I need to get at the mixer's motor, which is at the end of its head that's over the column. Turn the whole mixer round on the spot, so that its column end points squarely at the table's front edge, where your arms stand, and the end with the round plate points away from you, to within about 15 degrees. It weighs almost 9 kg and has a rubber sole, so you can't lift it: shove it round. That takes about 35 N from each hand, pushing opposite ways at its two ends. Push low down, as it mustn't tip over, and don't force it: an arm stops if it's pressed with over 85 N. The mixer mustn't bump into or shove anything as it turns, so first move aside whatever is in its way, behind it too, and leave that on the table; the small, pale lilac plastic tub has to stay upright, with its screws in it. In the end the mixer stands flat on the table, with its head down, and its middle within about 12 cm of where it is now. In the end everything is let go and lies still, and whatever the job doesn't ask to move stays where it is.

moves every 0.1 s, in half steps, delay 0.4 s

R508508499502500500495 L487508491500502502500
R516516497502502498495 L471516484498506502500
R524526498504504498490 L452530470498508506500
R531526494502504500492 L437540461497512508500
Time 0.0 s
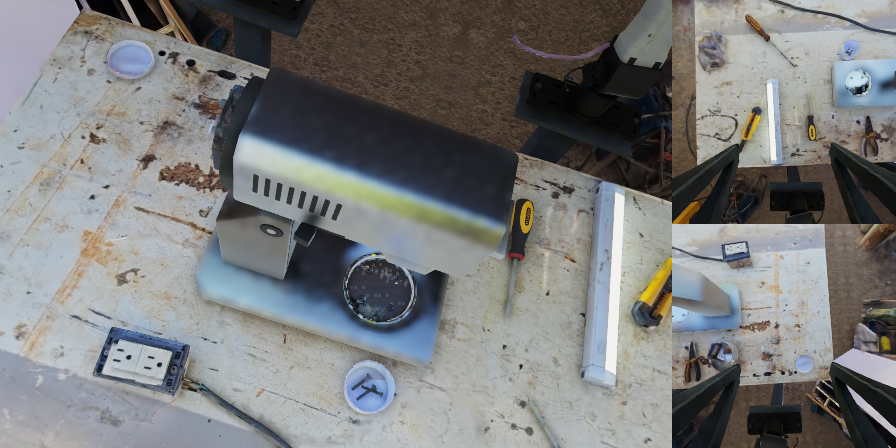C565 R447616385485588455406501534090 L616618326486589456405500532090

R533524495502506502488 L434542453497510510494
R533522495500508502492 L432540450495510512494
R533526493500510502487 L428536450493512513494
R531528492502512500491 L428536450491514513500
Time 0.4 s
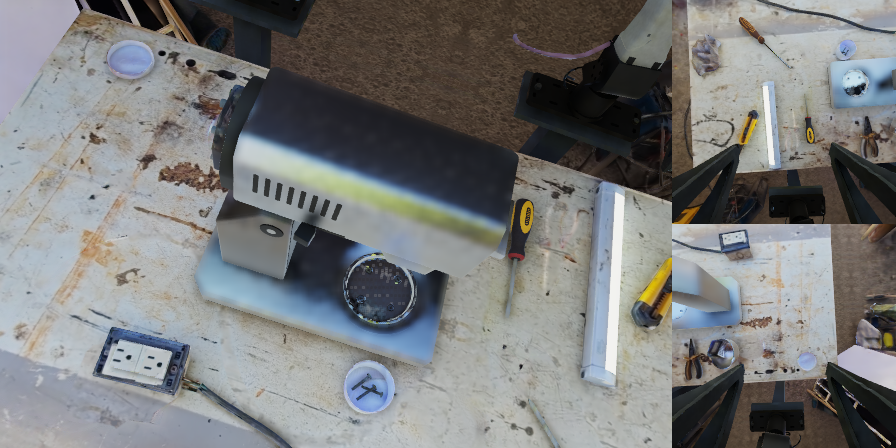C565 R450620385487590459406502534080 L611621324483588456406500535090

R531530492502512500487 L426538448491514515500
R529528492502512502491 L426540448491516515500
R529532492502512502488 L426540448493516515500
R529530492502512502493 L426540450491518515500
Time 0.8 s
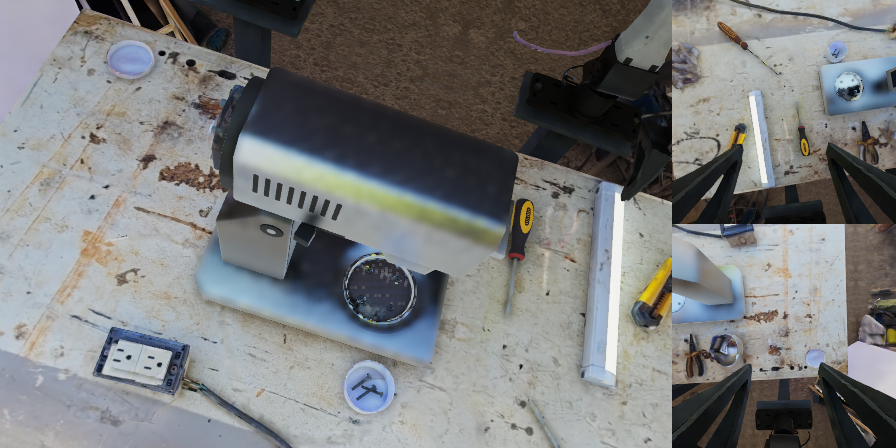C565 R456626384488592463406502534064 L602628317477588457409497542082

R529530492502514500495 L424540450491518517500
R529532492502514500500 L424542452491520517500
R529534492504514500500 L424540452491522515500
R529538490506514500500 L422540452491522515500
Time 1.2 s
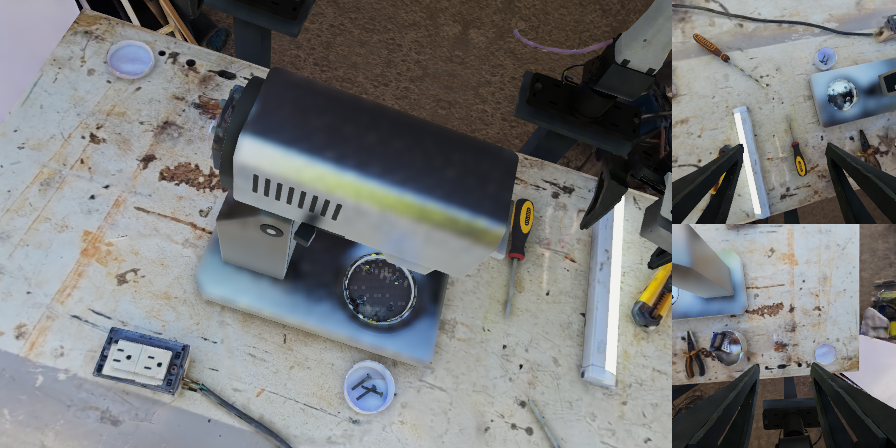C565 R463633383488594468407501537049 L592636311470585457413494549082

R531540488506512500500 L421538454489524515500
R531542490508512499500 L419538455489526515500
R531540490508512499500 L419536455489526513500
R531538490508514501500 L417536457489526513500
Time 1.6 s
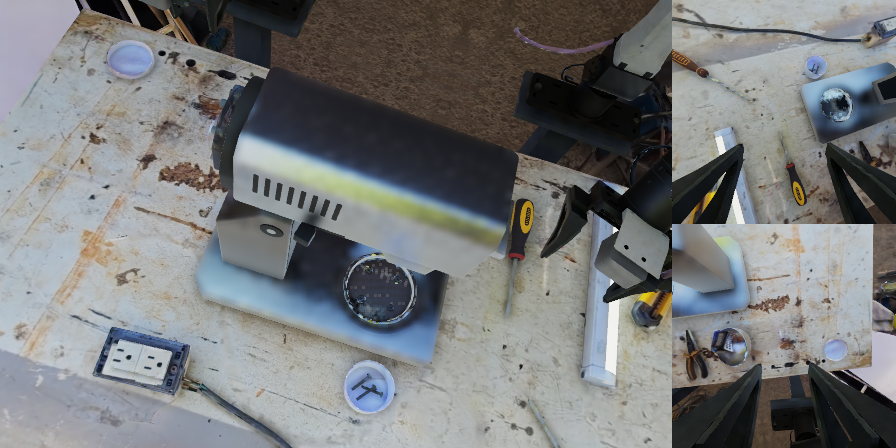C565 R469638383488595471408501540046 L582644304461582458418490556082

R533540491508512501500 L415528455489526513500
R535540493508512501500 L414516451487526515500
R533540495508512501500 L412510447485526515500
R533540495508512501500 L412512451485524515500
